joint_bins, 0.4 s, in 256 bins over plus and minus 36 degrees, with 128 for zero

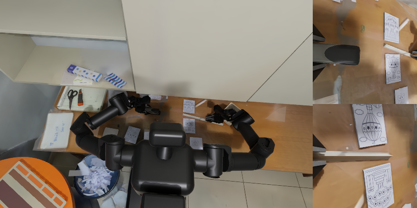R joints -27 -71 46 -84 -29 -1 59, 413 -354 25, 13 63 -76, 98 -20 0, 14. L joints -43 58 -51 -121 23 41 -51, 406 106 107, 8 -64 -77, -100 -3 -8, 35. Camera -176 37 1209, 51 2 -86, 7 -100 2

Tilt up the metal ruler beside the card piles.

127 128 128 127 129 129 128 1 149 152 153 123 158 135 157 0
